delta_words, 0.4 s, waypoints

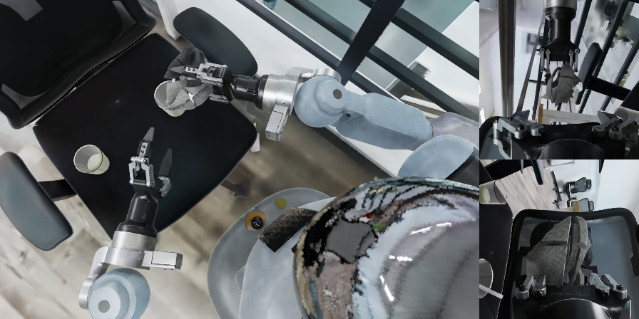R -127 646 318, -95 15 26, -11 -98 13, 42. L -152 637 181, 17 12 98, 11 98 -14, 104. Camera 1385, 0 98 21, 100 0 0

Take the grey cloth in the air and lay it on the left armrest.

R right 0 tipaway 0 close 6 L right 16 down 11 away 96 tipaway 0
